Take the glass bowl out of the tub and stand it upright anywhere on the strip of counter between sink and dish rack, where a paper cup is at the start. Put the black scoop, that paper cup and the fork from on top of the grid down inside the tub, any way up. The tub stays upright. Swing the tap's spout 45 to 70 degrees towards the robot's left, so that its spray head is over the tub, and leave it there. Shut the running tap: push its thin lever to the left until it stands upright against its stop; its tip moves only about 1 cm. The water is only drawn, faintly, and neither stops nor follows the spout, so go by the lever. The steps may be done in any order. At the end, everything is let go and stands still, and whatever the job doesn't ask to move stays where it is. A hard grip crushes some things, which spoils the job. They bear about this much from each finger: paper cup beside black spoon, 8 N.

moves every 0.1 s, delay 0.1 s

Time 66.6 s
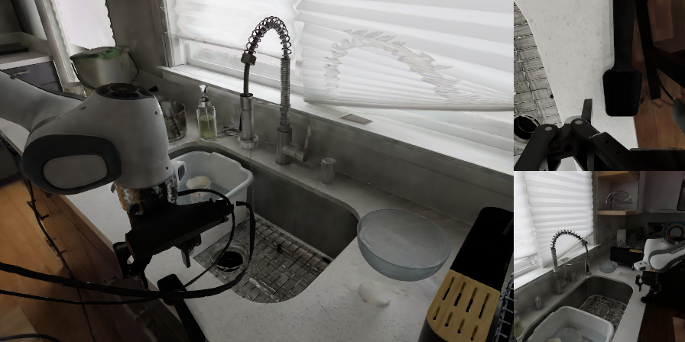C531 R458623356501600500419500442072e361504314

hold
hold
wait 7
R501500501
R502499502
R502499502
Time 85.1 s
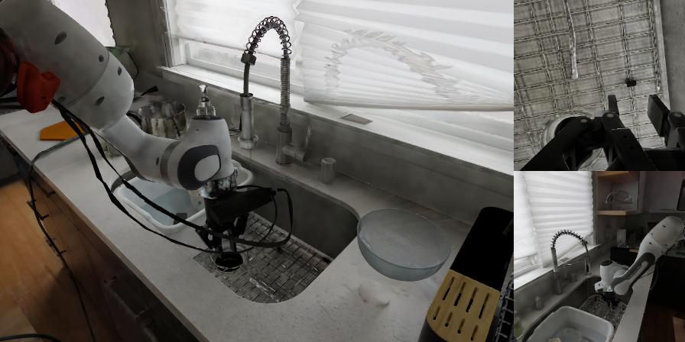C531 R481657403507599487420498440030e415519343

R546532497504497499500
R547532497504497499500
R545530498504498500500
R542527500504498500500
R538524502504498499500
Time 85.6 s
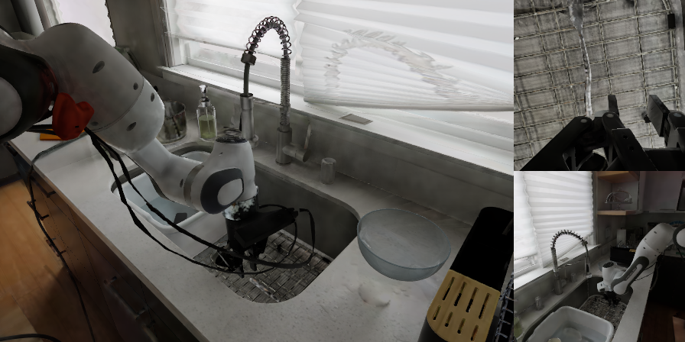C531 R493666396507599487420497440030e423525344

R529518506504497499500
R526516507504497499500
R523513508504497499500
R523512507504497499500
R522512506504498499500
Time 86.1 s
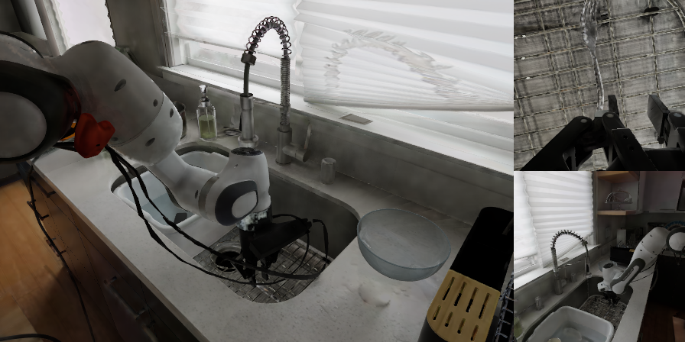C531 R500671394506599487421497439030e428530344

R521512506504498499500
R520512506504498499500
R520511507504498499500
R520511507504498498500
R517510508504497498500
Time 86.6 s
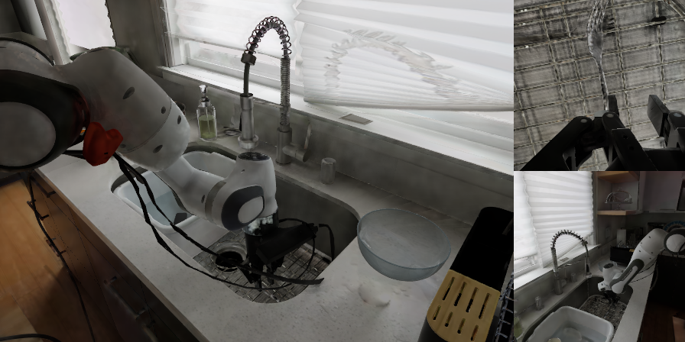C531 R504673393506599487420497440030e431532344

R515508509504497499500
R513507509503497499500
R512506509503498499500
R511505509503498499500
R511505509503498499500
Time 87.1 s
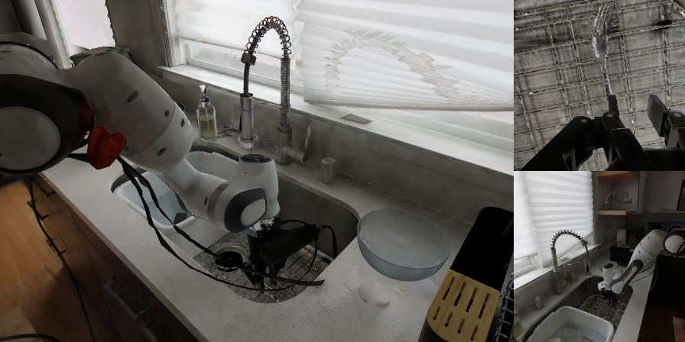C531 R505674393507599487421498439030e432534344

R509505508503498499500
R506505506
R503503504
R501501502
R499499502
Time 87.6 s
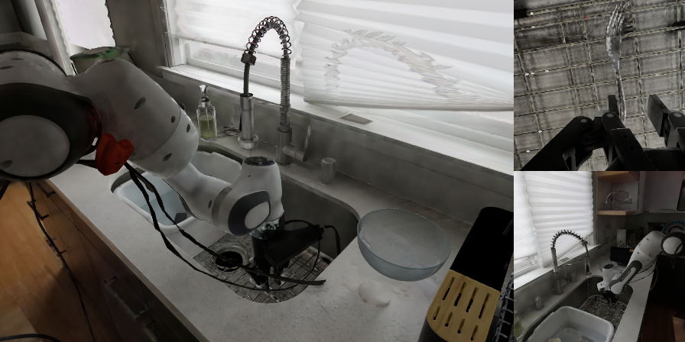C531 R508676394508599490422500438030e433535345

R498498501
R498498500
R498498499
R499498499
R499498499
R498498499
R498498499
R498498499
R498498499
R498498499
R498498499
R498499499
R498499498
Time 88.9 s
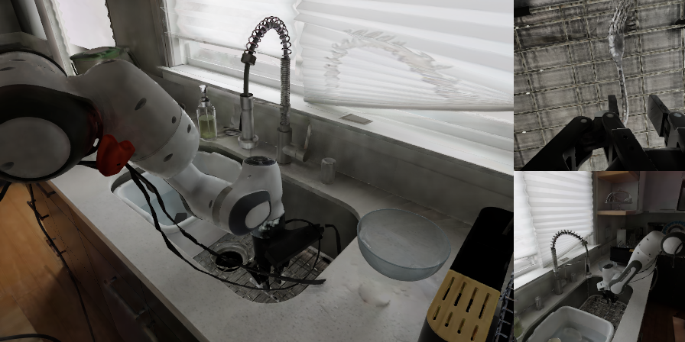C531 R508676395508599491422500437030e433536344

R498500498
R498500498
R498509498
R499519497
R501527497
R504534497
R506534499500499500500
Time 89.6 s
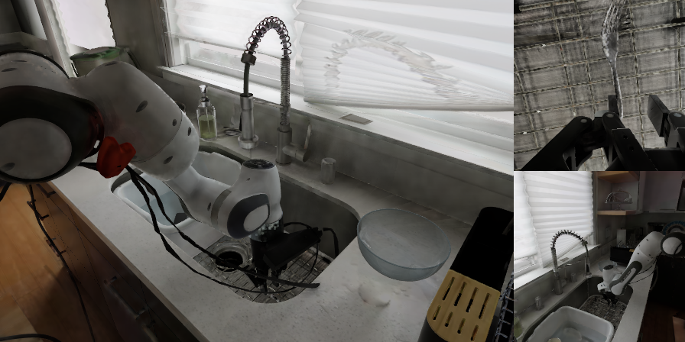C531 R506678394507599490422499437030e434536345

R508531500
R510526502
R512521503
R513517504
R513515504
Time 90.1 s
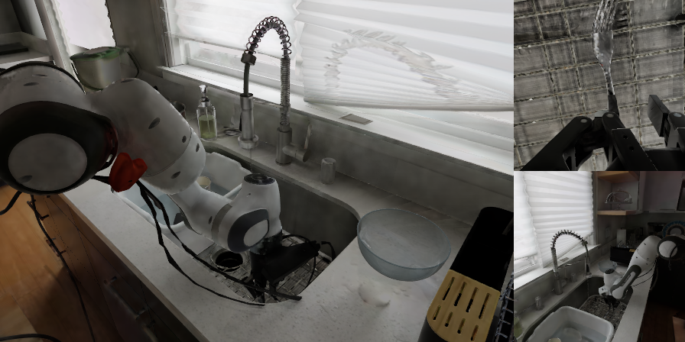C531 R505686392505599490422498438030e436540345

R513512504500499497488
R513511504500499497488
R512511504500499498483
R511511504500499498492
R511510504500499498491
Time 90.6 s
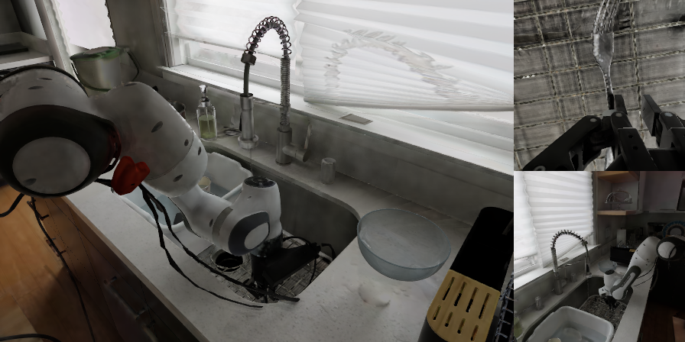C531 R505687392505599490422498437014e437541346

R511509504
R511509504500499498489
R511509504500499498491
R510509504500499498493
R507507503
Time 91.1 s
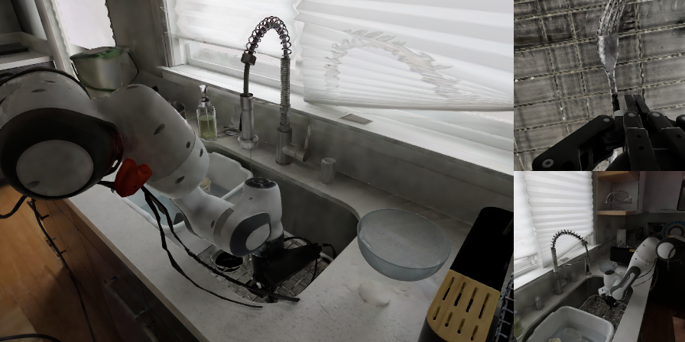C531 R507688393506599491422499437000e438542346

R504504502
R501501502
hold
R499498500
R499498499
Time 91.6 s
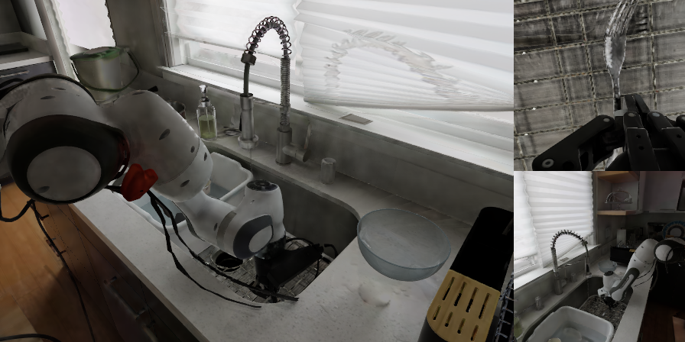C531 R508690394507599491423500436000e438544347

R499498498
R498483500
R496468502
R495454503
R491444502
R486456499498501503500
R483470495498501504500
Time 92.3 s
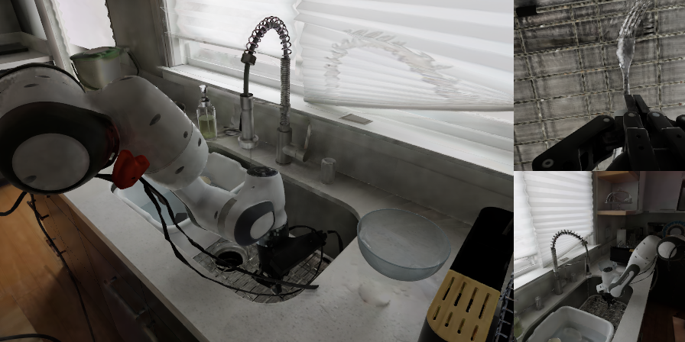C531 R511680396511599492423503436000e436540346

R482485493499501504500
R483495492499501504500
R484498493500501504500
R486497494500501504500
R488495495500501503500
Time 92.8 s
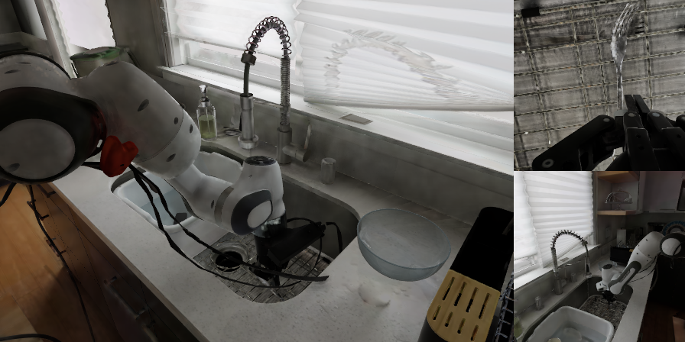C531 R509676396510599490423501436000e434536345

R492493496
R496494498
R498496499
hold
R501502500
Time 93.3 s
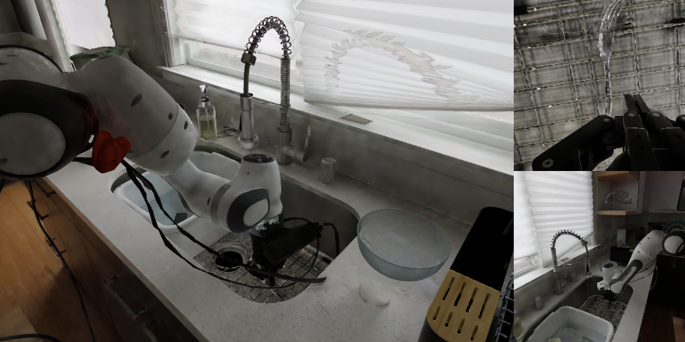C531 R507674395508599490422500437000e432534344

R501503500
R502503501
R502502501
R502502502
R502502502
R502502502
R502502502
R502502502
R502502502
R502502502
R502502502
R503501502
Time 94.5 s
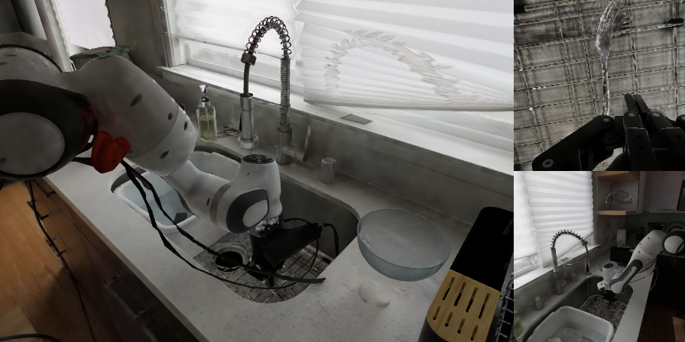C531 R506675394507599490423499437000e432534344

R503500502
R502500502
hold
hold
hold
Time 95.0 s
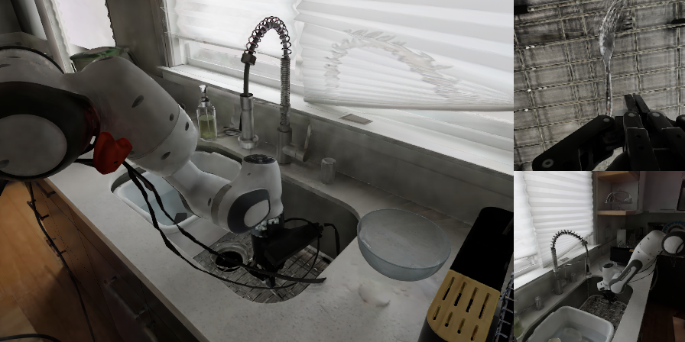C531 R507675395507599490422500437000e433535344

hold
R502501503500503500530
R504502505500505500530
R506502506500507500528
R506503506499509500519
R506504505499510500511
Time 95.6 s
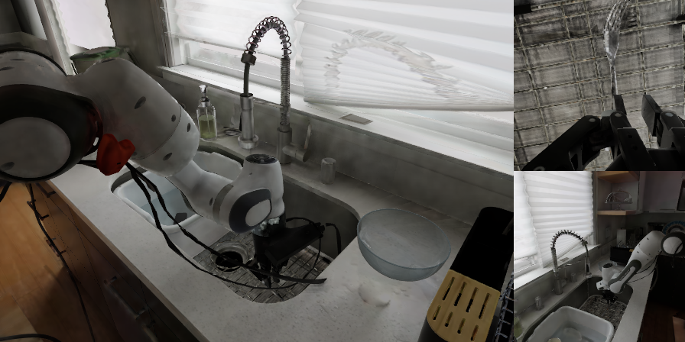C531 R508675397507599491421500439023e433536345

R506504505498510500500
R505503502498508500500
R503501500497506500500
R502500497497504500500
R501499496497504501500
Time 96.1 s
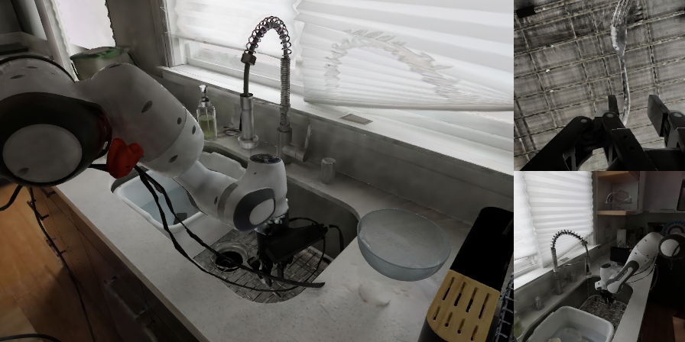C531 R510676399507599492417501445030e434538346

R500499496498503501500
R500499496498503500500
R500499497
R499500498
R499499498
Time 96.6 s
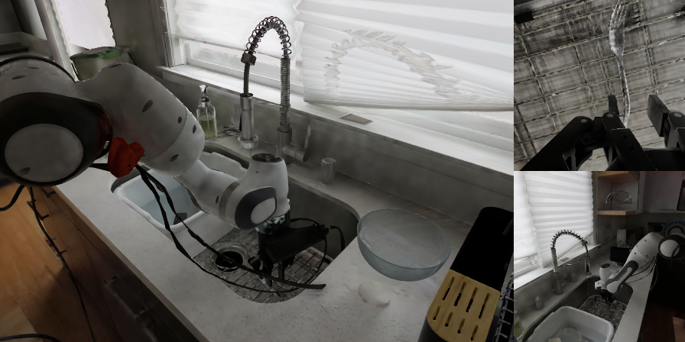C531 R510676399506599490415500447030e434538347

hold
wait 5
R501507499
R501515498500498500500
R502524496
R503530496
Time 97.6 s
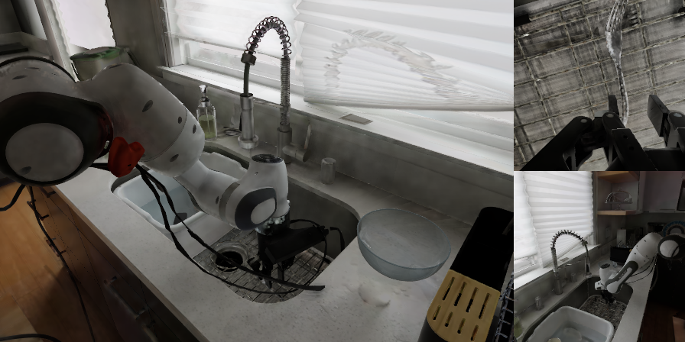C531 R510677398506599489415499448030e435539347

R504529498501497499500
R507525502502496499500
R507521504502496498500
R508517504502496498500
R508514504502497498500
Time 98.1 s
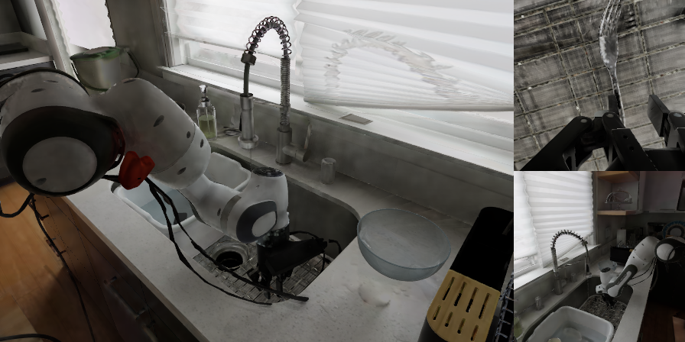C531 R509685396504599488415497447030e437543348

R507512504502497498500
R507510504502497498488
R507508505502497498488
R506507505502497498490
R506507504502497498500
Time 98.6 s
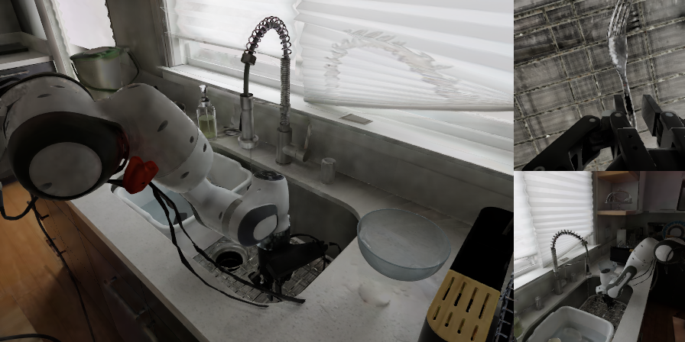C531 R509687395504599488415497447018e438545348

R505506504502497498500
R504506503502497498500
R503504502
R502502501
hold
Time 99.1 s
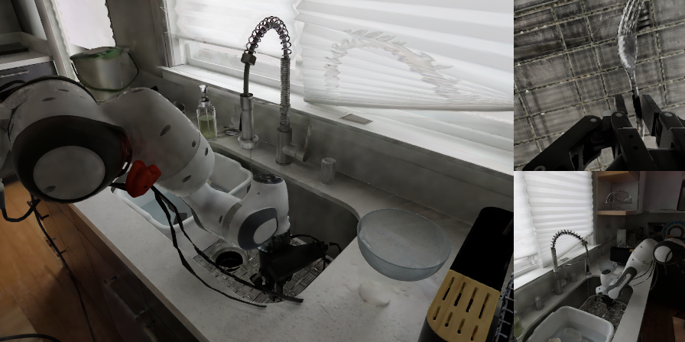C531 R511688396506599490417499445017e438546349

hold
hold
R499500500500501500493
R499501500500501500493
R499500500500501500492
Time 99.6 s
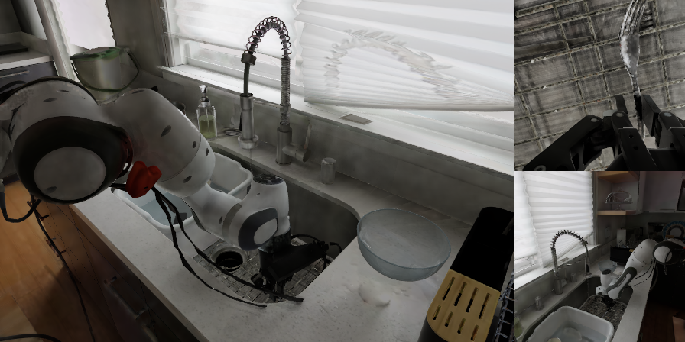C531 R511689397507599490417500444013e439546349

hold
R499500500500501500489
R499500500500501500492
R499500500500501500492
R499500500500501500493
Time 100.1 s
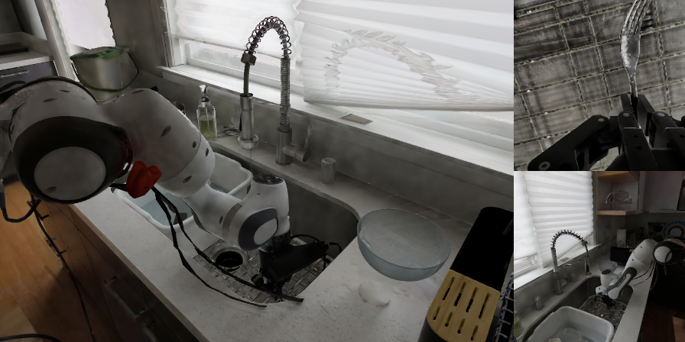C531 R511688397507599490417500444007e439546349

hold
hold
hold
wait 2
R498485501
R497470502
